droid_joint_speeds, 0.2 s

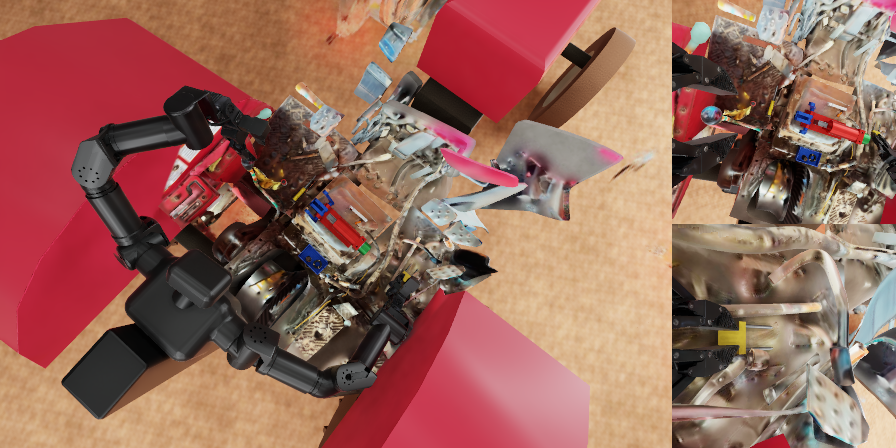R joints -44 -71 65 -76 -84 27 -2, 520 -519 21, 58 1 -82, 0 -100 -1, 20. L joints 23 149 47 -89 72 53 -73, 467 173 488, 4 -25 -97, -96 -28 3, 52. Camera 324 -289 1586, 12 10 -99, 66 -76 0

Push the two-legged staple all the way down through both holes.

[-0.32, -0.14, -0.06, -0.14, 0.26, 0.54, 0.26, 0.93, 0.00, 0.00, 0.00, 0.00, 0.00, 0.00, 0.00, 0.49]
